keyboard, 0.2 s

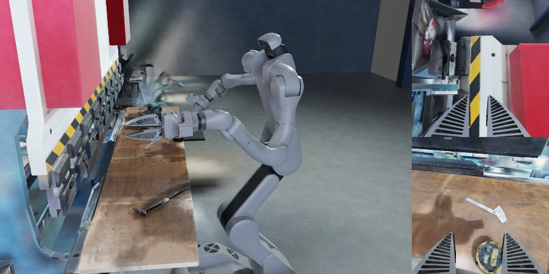R -163 748 2210, -71 67 -21, -28 0 96, 86. L -258 438 1274, -93 0 -36, 0 -100 0, 30. Base. Camera 838, 0 34 94, 100 0 0

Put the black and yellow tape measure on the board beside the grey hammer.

R> d6 f5 w13 z2 L> z2
